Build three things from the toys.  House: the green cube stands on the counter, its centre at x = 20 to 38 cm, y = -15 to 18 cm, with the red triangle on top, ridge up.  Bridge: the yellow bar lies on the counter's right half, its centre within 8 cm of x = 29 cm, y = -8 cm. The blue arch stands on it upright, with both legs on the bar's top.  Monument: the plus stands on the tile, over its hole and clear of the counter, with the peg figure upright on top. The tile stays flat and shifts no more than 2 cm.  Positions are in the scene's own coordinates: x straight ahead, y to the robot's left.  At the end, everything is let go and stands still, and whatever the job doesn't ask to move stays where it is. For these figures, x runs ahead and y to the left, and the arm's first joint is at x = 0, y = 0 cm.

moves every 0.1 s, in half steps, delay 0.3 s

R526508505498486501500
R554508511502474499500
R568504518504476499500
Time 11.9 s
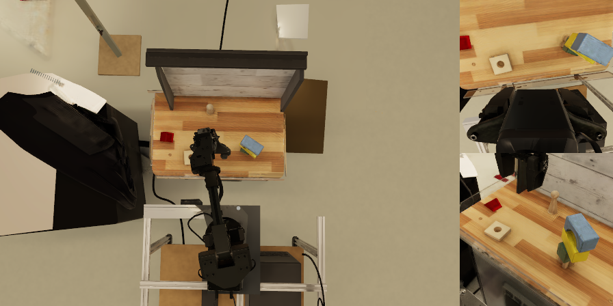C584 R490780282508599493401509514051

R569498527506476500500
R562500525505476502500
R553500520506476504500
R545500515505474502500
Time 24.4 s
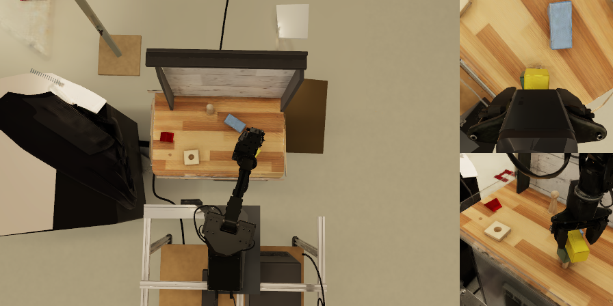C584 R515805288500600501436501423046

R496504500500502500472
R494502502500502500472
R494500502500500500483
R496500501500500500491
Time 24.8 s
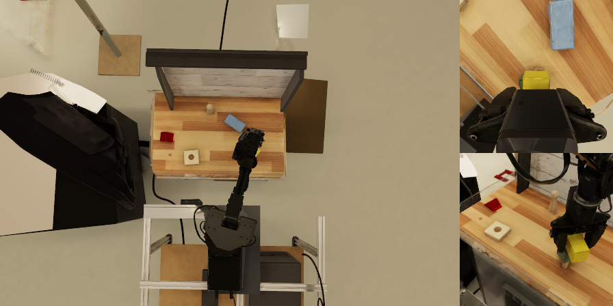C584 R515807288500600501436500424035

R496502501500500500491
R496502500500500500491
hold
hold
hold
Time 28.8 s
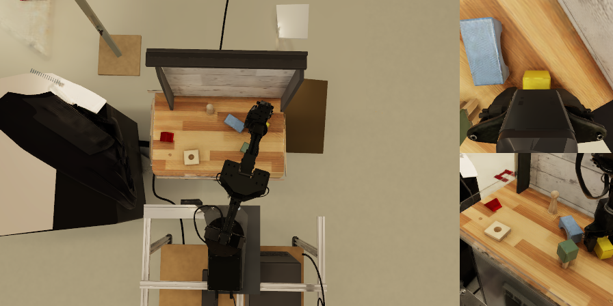C584 R523821309500600501437500422044

hold
R506470504502500499506
R509442505504502499506
R492442501499500498500
R471448498
R448466495499488498500
R432472497499480498500
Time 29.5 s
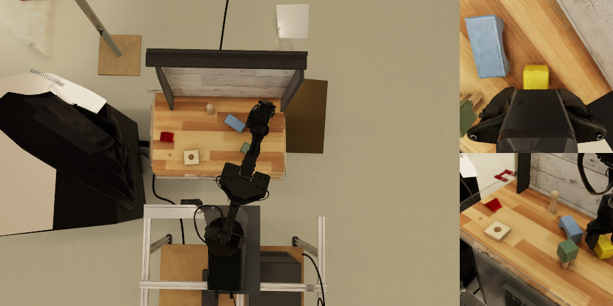C584 R524815309499600500437500423049

R435482494497480499500
R445492496500490500500
R454500499502496499500
R461502500
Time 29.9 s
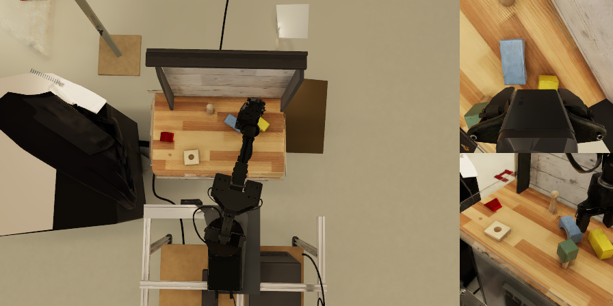C584 R512809309499600501444500417049

R472502500
R483508500
R491514499
R493516498
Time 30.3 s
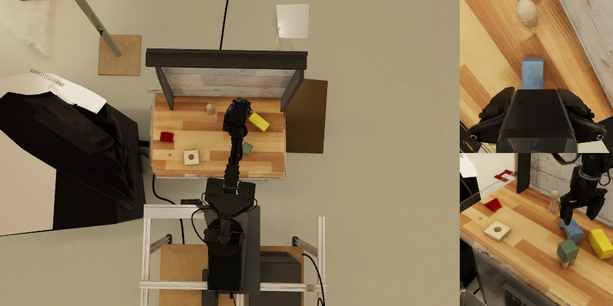C584 R506809308499600500445500416049

R493516498
R493516498
R493518498497500499500
R492518497
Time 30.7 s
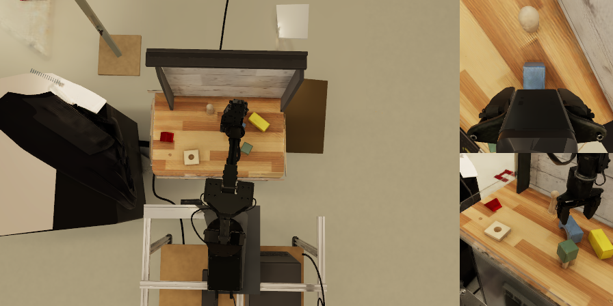C584 R505811308500600502445502416049

R495512498
R496506500
R496504500
R496502500
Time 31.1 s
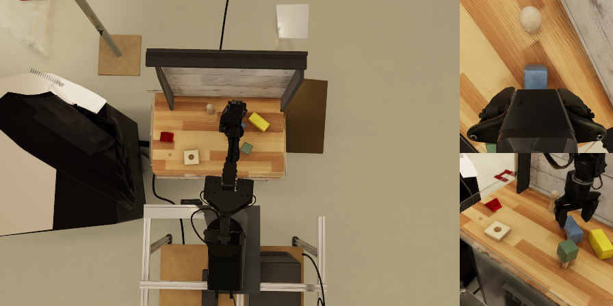C584 R505813308500600501445501417049

hold
R496504500
hold
hold
hold
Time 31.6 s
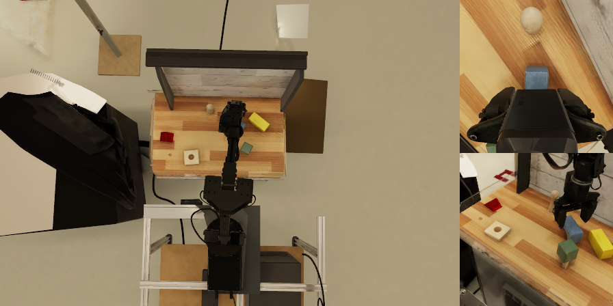C584 R504813308500600501445501417049

hold
R502512499
R504520500
R504522499
R504518499
R504514500499500503500
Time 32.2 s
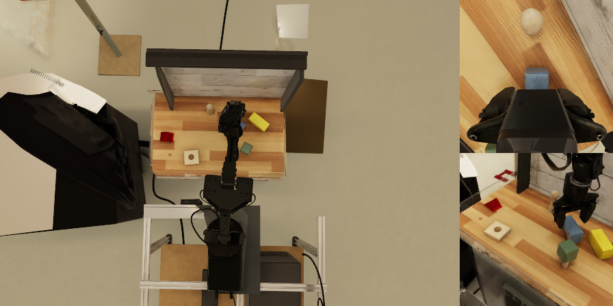C584 R504815308500600502445501417049

R506514500
R506514500
R504514500
R504508500500500500470
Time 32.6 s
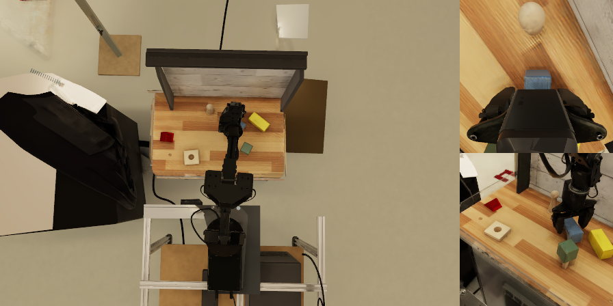C584 R504819308500600501445500416049

R504504500500500500470
R504500500500500500482
R504502499500500500491
R504500499500500500491
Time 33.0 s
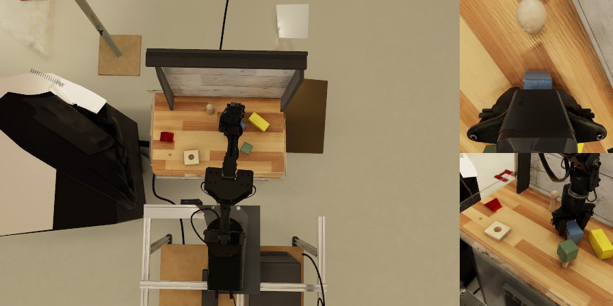C584 R504820308500600501445501416029

R504500499500500500491
R504500499
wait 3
R501476504
R501454508502500499490
R505440507
R508432510505500496490
R526440507503504497490
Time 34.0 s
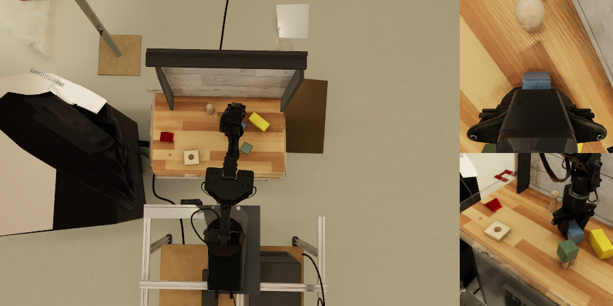C584 R505818307499600499445499417029

R540450508502506499490
R545472506502508499490
R543486505500508500490
R545496504
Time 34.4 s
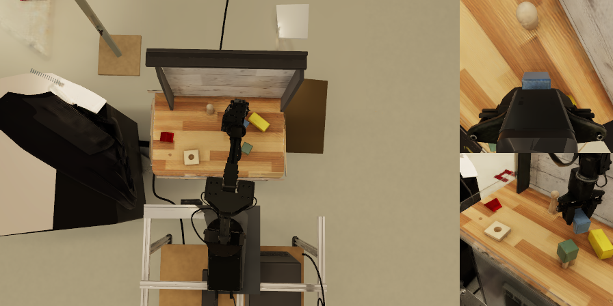C584 R509809308499600500443499418029

R543498506500504500490
R536500505
R527500504
R514508503
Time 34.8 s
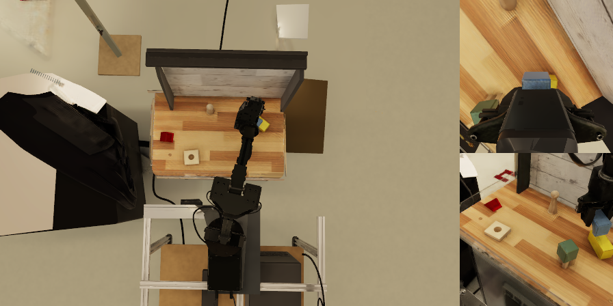C584 R518807309500600502439501421029

R504512500
R501512502
R501512502
R501512502
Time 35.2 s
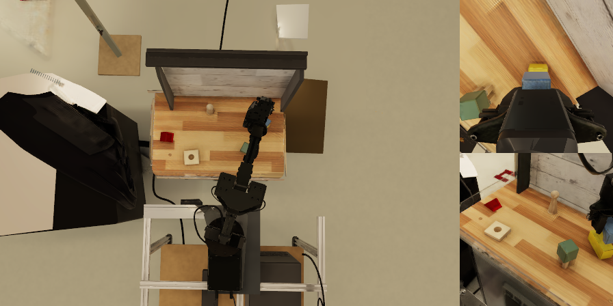C584 R522809309499600500439500421029

R501512502
R501510502
R499504503
hold
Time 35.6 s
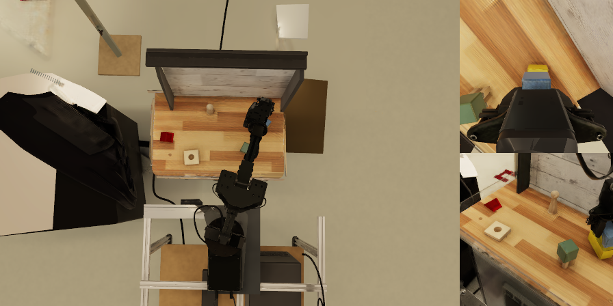C584 R523811309500600501439500421029

hold
hold
R497500508
R492502512502500499490
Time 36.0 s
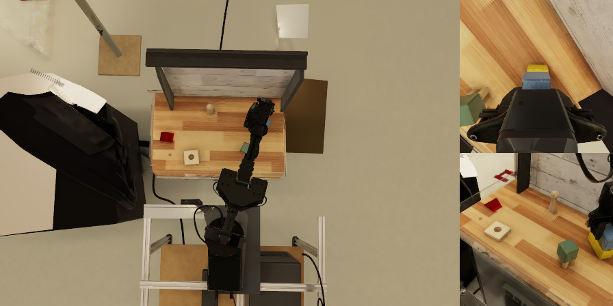C584 R523812309499600501439500421029

R491500514
R493500509502500499518
R496500506502500499518
R495498504502500499513
R495498504
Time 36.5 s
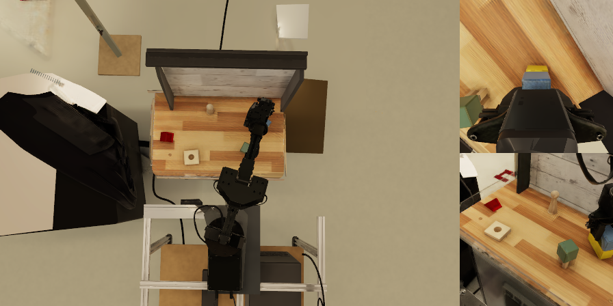C584 R523813310499600500439500421033

R495498504
R495498504
R495498504
R497498503
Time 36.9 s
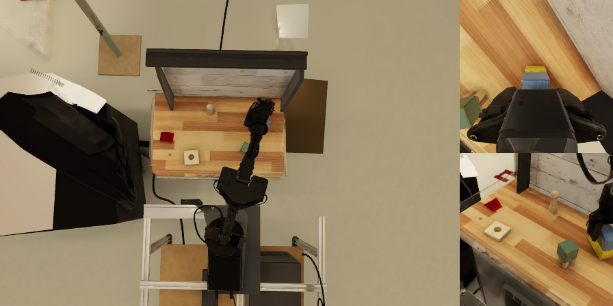C584 R523813310500600501439501421046

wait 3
R502472499
R506446498
R495446483499496498500
R487450468500492500500
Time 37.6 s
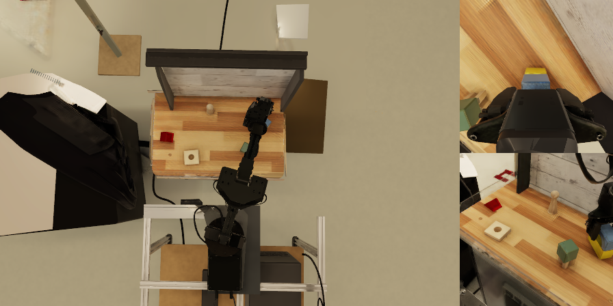C584 R522813310499600501439500421046

R480464454500486500500
R474478450503482501500
R475486454503480501500
R479490459502480499500
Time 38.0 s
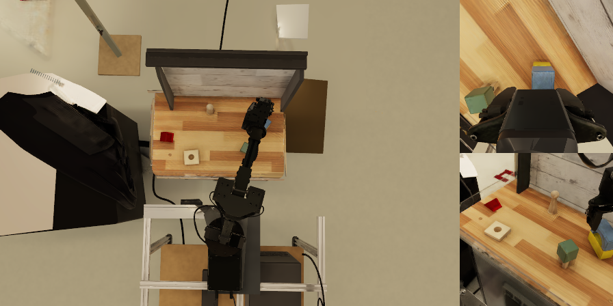C584 R520804305499600501441500419046

R480496456502484499500
R479500459502490499500
R483504464
R487502473500494500500
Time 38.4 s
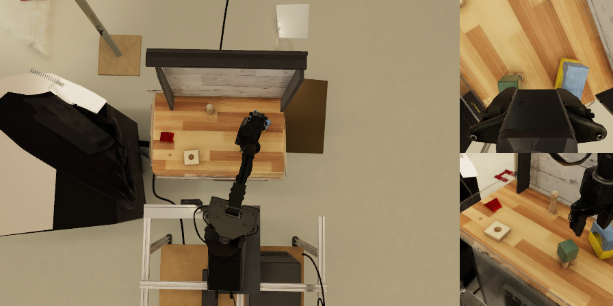C584 R515802294499600500453500412046

R493508483
R497514493500498500500
R498516494
R498514494498500501500
